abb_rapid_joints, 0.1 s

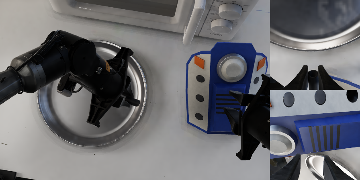R joints -1 68 -30 48 35 51, 258 -198 145, 48 43 -77, -86 5 -51, 29. L joints -31 103 -64 -29 50 -95, 238 19 98, -9 -41 -91, 97 -24 1, 13. Camera 83 -32 893, 22 4 -98, 18 -98 0
T_ROB_R: MoveAbsJ [-1.0,67.9,-30.1,48.1,35.2,50.8], vmax, fine, tool0;
T_ROB_R: g_MoveTo 29.1;
T_ROB_L: MoveAbsJ [-31.2,102.7,-64.0,-29.3,50.1,-94.8], vmax, fine, tool0;
T_ROB_L: g_MoveTo 12.6;

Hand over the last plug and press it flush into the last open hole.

T_ROB_R: MoveAbsJ [3.0,66.9,-32.7,52.4,39.0,57.4], vmax, fine, tool0;
T_ROB_R: g_MoveTo 30.0;
T_ROB_L: MoveAbsJ [-29.9,98.2,-61.5,-37.9,49.4,-86.6], vmax, fine, tool0;
T_ROB_L: g_MoveTo 7.1;
